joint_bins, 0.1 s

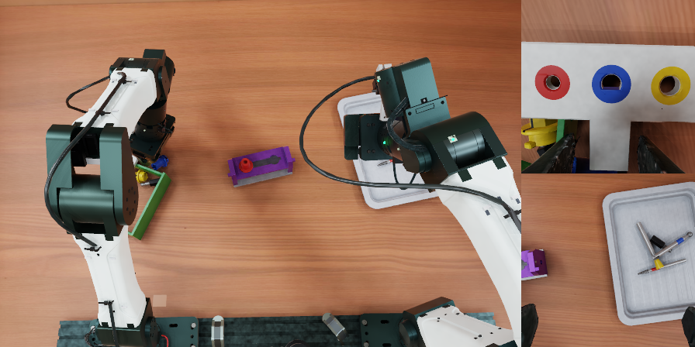R joints 19 78 76 -61 7 15, 311 -166 233, 48 2 -88, 4 -100 -1, 87. L joints -4 126 91 -67 -13 -74, 365 262 28, -18 23 -96, 91 -33 -25, 36. Camera 17 19 892, 33 1 -95, -2 -100 -2

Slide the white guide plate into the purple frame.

128 128 128 128 128 128 255 128 128 128 128 128 128 0
